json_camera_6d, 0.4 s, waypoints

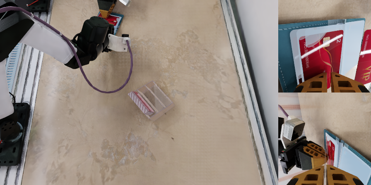R -105 -231 882, 25 -58 78, -14 77 62, 0. L -135 -308 963, -18 92 34, -18 31 -94, 0. Camera 753, 1 -44 -90
{"right": {"position": [-0.105, -0.231, 0.882], "rotation": [0.958, 0.264, -0.114, -0.139, 0.773, 0.619], "gripper": 0.000}, "left": {"position": [-0.135, -0.308, 0.963], "rotation": [0.967, 0.229, -0.108, -0.177, 0.306, -0.935], "gripper": 0.000}}

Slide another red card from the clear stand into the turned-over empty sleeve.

{"right": {"position": [-0.107, -0.223, 0.896], "rotation": [0.956, 0.273, -0.110, -0.152, 0.778, 0.610], "gripper": 0.000}, "left": {"position": [-0.134, -0.307, 0.970], "rotation": [0.962, 0.250, -0.110, -0.196, 0.350, -0.916], "gripper": 0.000}}
